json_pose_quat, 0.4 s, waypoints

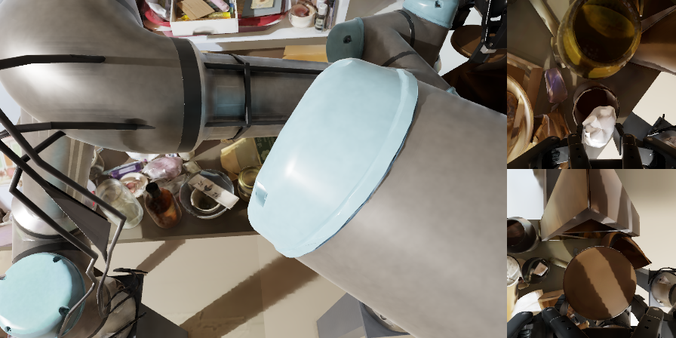R 329 -403 360, 0 0 -100, -100 1 0, 85. L 269 -305 139, -18 0 -98, -81 -57 14, 42. Camera -123 -10 724, 53 -3 -85, -8 -100 -1
{"right": {"position": [0.329, -0.403, 0.360], "rotation": [0.002, 0.704, -0.711, -0.001], "gripper": 0.085}, "left": {"position": [0.269, -0.305, 0.139], "rotation": [0.040, 0.883, -0.461, -0.079], "gripper": 0.042}}

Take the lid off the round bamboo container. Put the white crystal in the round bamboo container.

{"right": {"gripper": 0.045}, "left": {"position": [0.268, -0.314, 0.129], "rotation": [0.041, 0.883, -0.461, -0.079], "gripper": 0.002}}
